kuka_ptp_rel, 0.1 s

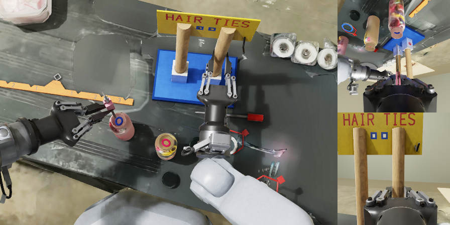R joints -38 64 -55 73 33 36 52, 530 -51 226, 99 16 0, 16 -99 0, 28. L joints 93 -87 -52 -120 -166 -13 -68, 326 152 287, 59 -61 -53, 71 70 -1, 11. Camera 165 -23 1134, 21 6 -98, 26 -97 0

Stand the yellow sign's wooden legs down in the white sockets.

R: PTP_REL {A1 -1.12, A2 0.30, A3 1.77, A4 -0.56, A5 -0.79, A6 -0.19, A7 -1.30}
R: GRIP(0.0)
L: GRIP(0.0)
